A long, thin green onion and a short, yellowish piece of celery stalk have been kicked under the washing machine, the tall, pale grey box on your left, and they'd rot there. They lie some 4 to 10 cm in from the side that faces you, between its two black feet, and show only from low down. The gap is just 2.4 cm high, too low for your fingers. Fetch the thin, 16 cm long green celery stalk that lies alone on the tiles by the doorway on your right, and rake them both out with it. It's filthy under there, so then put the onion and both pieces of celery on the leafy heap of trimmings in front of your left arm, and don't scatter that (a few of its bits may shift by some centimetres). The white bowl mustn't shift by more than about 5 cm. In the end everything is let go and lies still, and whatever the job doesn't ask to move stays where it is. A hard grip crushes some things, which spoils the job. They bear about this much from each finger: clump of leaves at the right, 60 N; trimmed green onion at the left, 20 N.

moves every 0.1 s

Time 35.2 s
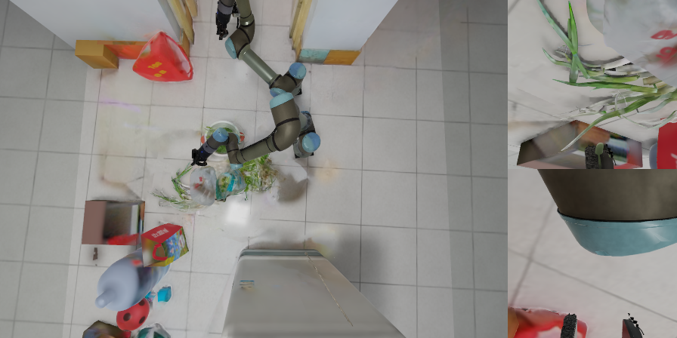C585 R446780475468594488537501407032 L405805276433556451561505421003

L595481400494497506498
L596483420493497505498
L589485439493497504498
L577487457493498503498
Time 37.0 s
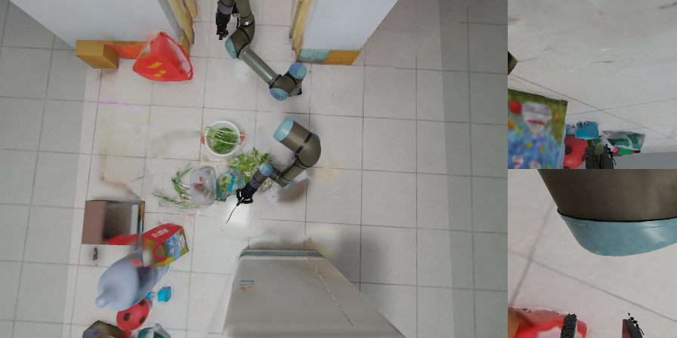C585 R446780475468594488537501407032 L476815215446541426581500441003

L603557437499477501498
L611554447500476501498
L612547462500477500498
L609541475499478500498
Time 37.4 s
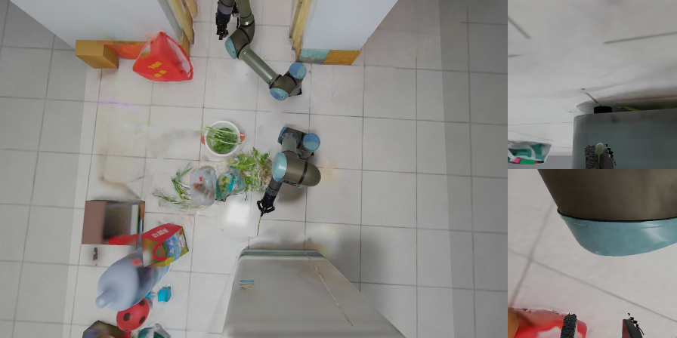C585 R446780475468594488537501407032 L516834197470540414594500467003

L601534486499479500498
L589527495499481500498
L573519501500484500498
L554514503500488500498
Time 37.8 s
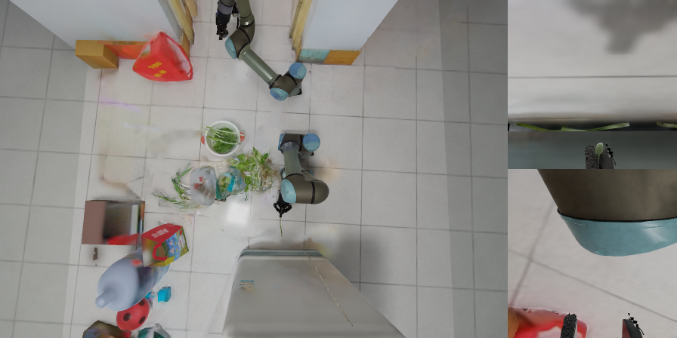C585 R446780475468594488537501407032 L544842194488539409599500487003

L532508503500493500498
L514504502500497500498
L504501501
hold
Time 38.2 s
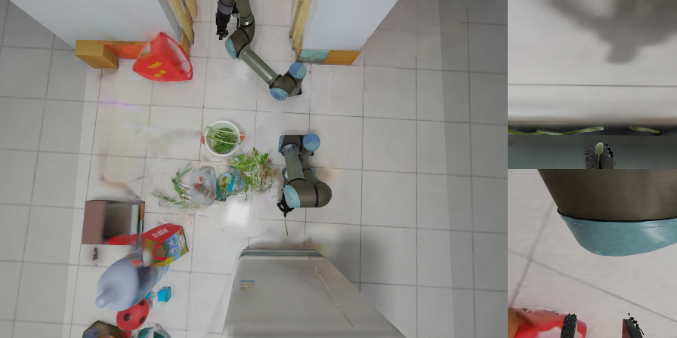C585 R446780475468594488537501407032 L552844195494539408600500494003

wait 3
L500502499
L500505496502499501498
L500510491504498501498
L500513486507497502498
L499516482508497502498
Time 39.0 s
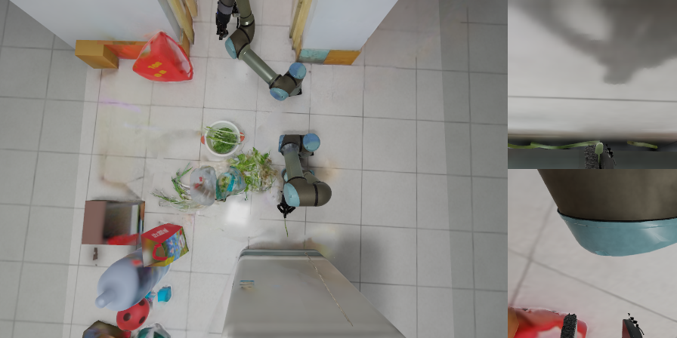C585 R446780475468594488537501407032 L553848192496545411600502496003

L499517479509497502498
L498518477510496502498
L498516476512495501498
L497514477512495501498
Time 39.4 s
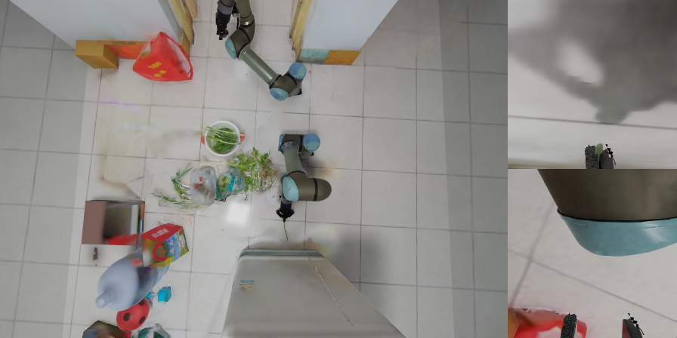C585 R446780475468594488537501407032 L552854185499555416600504501003

L497512478512495500498
L497509480511495501498
L496505482511494500498
L496502485511495500498
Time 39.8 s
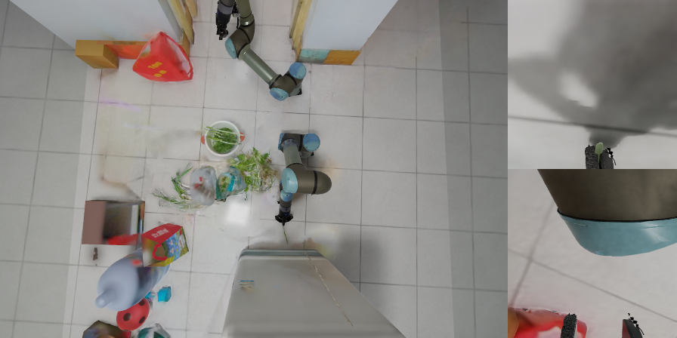C585 R446780475468594488537501407032 L552858178504567426600504508003

L496500487510495499498
L497498490508496499498
L497496492506497499498
L497496495505498499498
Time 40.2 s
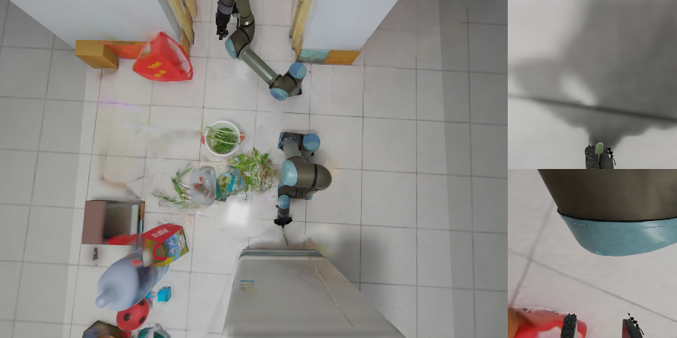C585 R446780475468594488537501407032 L550858174509576435599501514003

L498496496503499499498
L498498498
L499498499
hold
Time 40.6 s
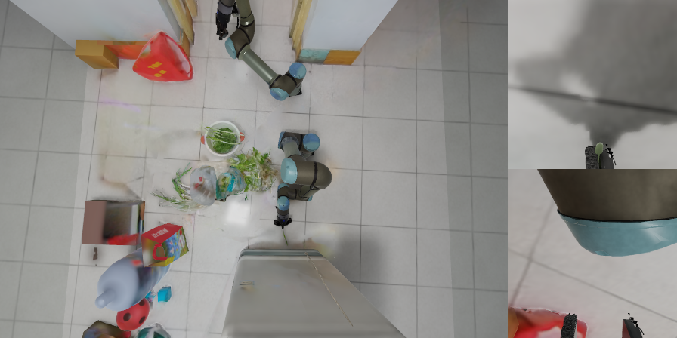C585 R446780475468594488537501407032 L550858173510577437599500515003

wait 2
L500500499
L500501499
L500503499
L500504500
L500504500
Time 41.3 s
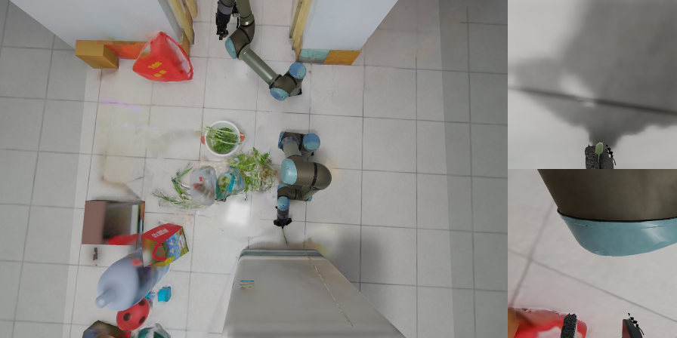C585 R446780475468594488537501407032 L550858173510577436599500515003

L500503500
L500504500
L500504500
L500504500
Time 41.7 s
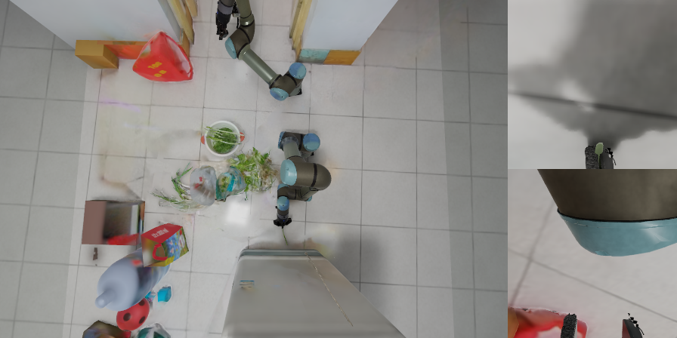C585 R446780475468594488537501407032 L550859173510577436599500515003

L500504500
L500504500
L500504501
L500500500
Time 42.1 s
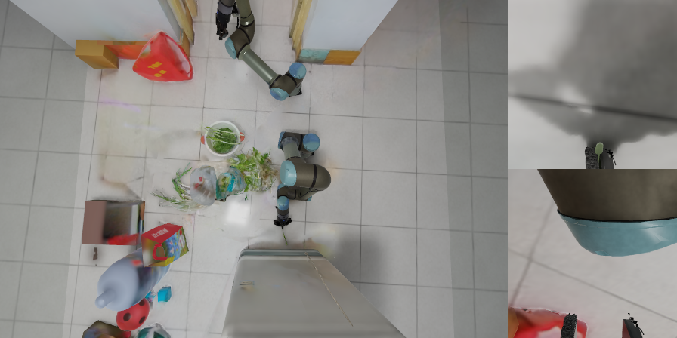C585 R446780475468594488537501407032 L550859173510576436599500515003

hold
hold
hold
hold
L501500494
